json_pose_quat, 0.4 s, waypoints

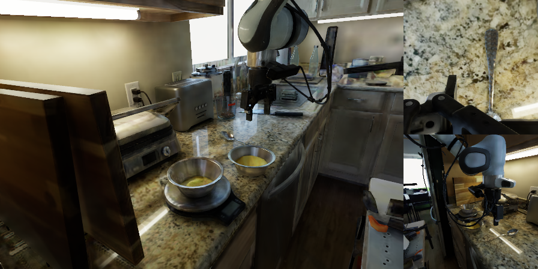R 470 -231 125, 0 0 -100, 28 96 0, 88. Camera 197 450 374, 56 -73 -39, -81 -59 -6
{"arm": {"position": [0.470, -0.231, 0.125], "rotation": [0.000, 0.141, 0.990, -0.001], "gripper": 0.088}}

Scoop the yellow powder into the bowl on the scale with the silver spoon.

{"arm": {"position": [0.470, -0.232, 0.126], "rotation": [0.001, 0.143, 0.990, -0.001]}}
